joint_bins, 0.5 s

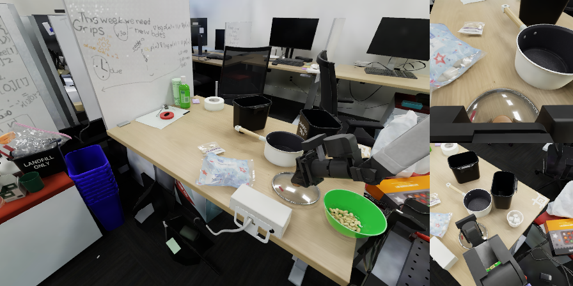R joints -5 120 49 35 0 0, 458 -38 49, 81 -7 -58, -8 -100 0, 33. Camera 259 507 532, 64 -53 -55, -63 -78 1

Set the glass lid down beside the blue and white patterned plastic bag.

128 130 127 131 127 127 0
